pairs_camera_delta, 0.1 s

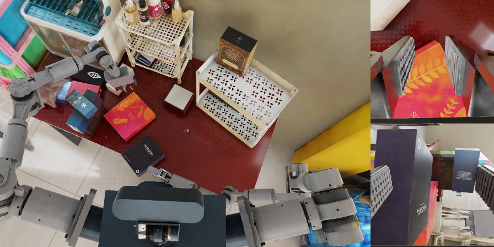R -141 201 1254, -89 -33 31, -17 -40 -90, 74. L -263 -164 1372, 6 17 98, 96 -27 -1, 28. Camera 1334, 0 -33 -94

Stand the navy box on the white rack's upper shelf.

R: position x=-3 y=+3 z=+14 rotation rx=+1.0 ry=-1.0 rz=+1.7 grip=+2 | L: position x=+0 y=+0 z=+0 grip=+2
